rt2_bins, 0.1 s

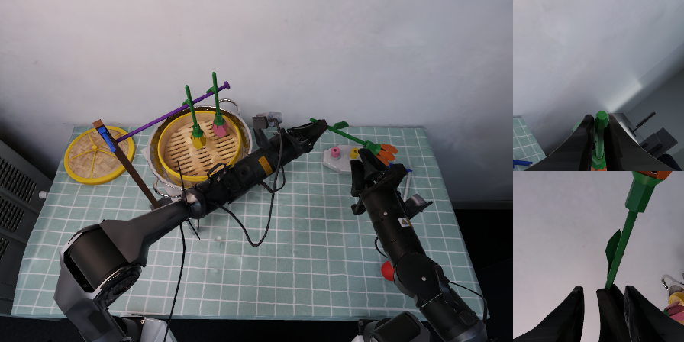R 295 -215 346, 98 20 -7, -12 24 -96, 27. L 377 -140 351, 54 -83 14, -61 -27 75, 7. Camera -17 -15 849, 50 1 -87, 1 -100 0

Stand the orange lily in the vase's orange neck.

0 128 128 128 128 128 128 187 127 127 127 125 129 126 255
